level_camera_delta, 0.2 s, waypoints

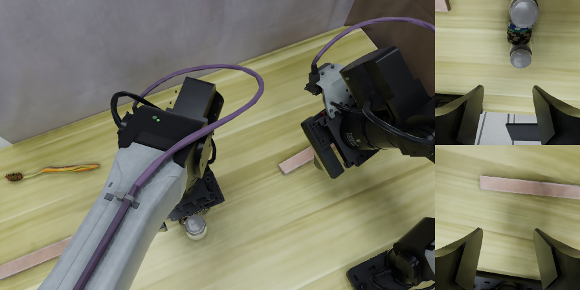R 202 581 267, -28 88 39, 81 -1 59, 64. L -56 574 152, -13 99 10, 91 8 41, 62. Camera 702, 0 90 43, 100 0 0

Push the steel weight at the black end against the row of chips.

R500500500500500500499 L507497519514498498499
